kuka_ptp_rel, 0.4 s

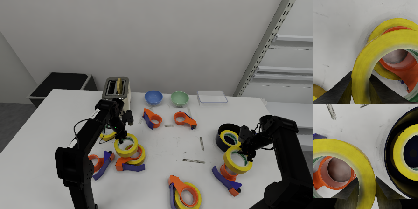R joints -18 99 96 -87 -15 -79, 303 -368 124, 11 25 -96, 88 -47 -2, 21. L joints -9 106 102 -78 13 65, 363 212 113, 6 -25 -97, -95 -30 2, 21. Camera -65 38 802, 70 2 -72, 4 -100 2

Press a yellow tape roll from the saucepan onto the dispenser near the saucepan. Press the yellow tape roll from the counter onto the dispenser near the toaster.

R: PTP_REL {A1 -0.19, A2 -2.39, A3 -8.26, A4 5.40, A5 -0.25, A6 -1.40}
R: GRIP(0.0)
L: PTP_REL {A1 9.36, A2 -4.20, A3 -5.26, A4 -1.76, A5 1.37, A6 10.10}
L: GRIP(0.0)
